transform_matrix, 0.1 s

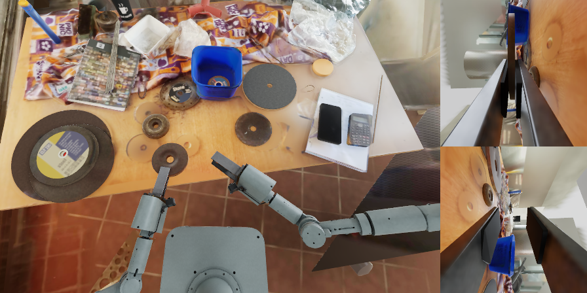R 480 0 146, 59 80 -7, 10 2 99, 32. L 448 163 108, 98 -16 -9, -9 -1 -100, 6. Base. Head 0 70. Camera 304 3 754, 34 -2 -94, 2 -100 2
right matrix: -0.799 0.100 0.593 0.480 0.597 0.015 0.802 0.000 0.071 0.995 -0.072 0.146; gripper: 0.032
left matrix: -0.153 -0.091 0.984 0.448 -0.988 -0.014 -0.155 0.163 0.028 -0.996 -0.088 0.108; gripper: 0.006
base: 0.000 0.000 0.000
head: -0.001 1.221

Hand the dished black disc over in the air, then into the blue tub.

right matrix: -0.798 0.101 0.594 0.480 0.598 0.015 0.801 0.000 0.072 0.995 -0.073 0.146; gripper: 0.031
left matrix: -0.259 -0.107 0.960 0.478 -0.965 -0.016 -0.262 0.120 0.044 -0.994 -0.100 0.121; gripper: 0.000
